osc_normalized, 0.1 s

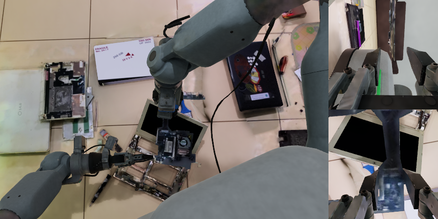R 357 -72 256, -8 4 -100, 47 88 0, 33. L 229 47 250, -30 -95 0, 0 0 100, 36. Camera 115 44 1202, 24 -11 -96, -39 -92 0

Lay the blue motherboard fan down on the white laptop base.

[0.000, 0.000, 0.000, 0.000, 0.000, 0.000, 1.00, -0.008, -0.016, -0.006, 0.000, 0.000, 0.000, 0.32]
